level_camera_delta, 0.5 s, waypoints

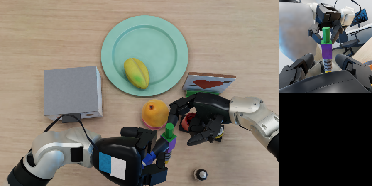R 74 574 73, -71 -15 -68, -68 36 63, 43, tips -9 53 135, -11 106 129, -46 39 61. L 20 542 36, 64 67 37, 70 -33 -63, 23, tips 2 69 124, 3 99 130, 44 45 57. Camera 728, -2 96 27, 100 2 0

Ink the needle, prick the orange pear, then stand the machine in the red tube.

R496490506500501504498t500501500i500499500 L501499500500500500479i500500500
